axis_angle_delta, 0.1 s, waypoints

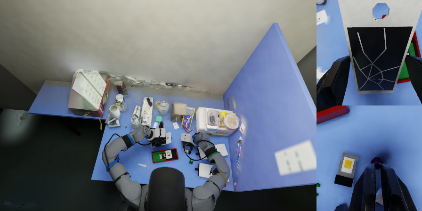R 309 -139 26, 3 34 -94, 99 -11 0, 7. L 295 37 124, 4 -58 -81, -100 -6 -1, 64. Camera 6 42 1026, 50 2 -87, 8 -100 2

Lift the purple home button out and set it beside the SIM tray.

right position: 0.0 0.0 0.1; rotation: 0.87 -0.30 0.40 0.1; gripper: 0.1
left position: 1.7 0.7 -0.8; rotation: 1.00 0.02 0.08 9.2; gripper: 5.2
